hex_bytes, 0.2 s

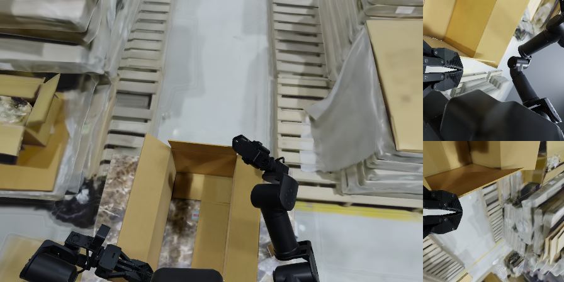R 105 1051 576, -42 56 71, 55 -46 69, 0. L -167 1050 98, 91 31 -29, -12 -47 -88, 0. Camera 1466, 1 88 48, 100 -1 0

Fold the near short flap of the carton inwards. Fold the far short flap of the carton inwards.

84C80D85F8068067D3FFF7FE83685B7AE7FC7FCFFF
